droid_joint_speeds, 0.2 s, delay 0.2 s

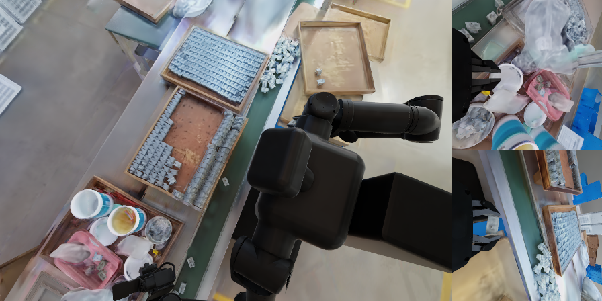R joints 93 -15 -18 -123 -39 -13 3, 3 -402 61, 67 -12 -73, -26 -96 -8, 47. L joints 16 34 34 -116 97 65 66, 344 495 127, 44 31 -84, 58 -81 0, 14. Camera 136 148 1101, 11 -25 -96, -91 -40 0

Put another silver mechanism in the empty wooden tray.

[0.01, -0.10, -0.26, 0.42, -0.83, -0.06, 0.14, 0.97, 0.72, -0.25, 0.34, -0.57, -0.50, 0.24, -0.93, 0.86]
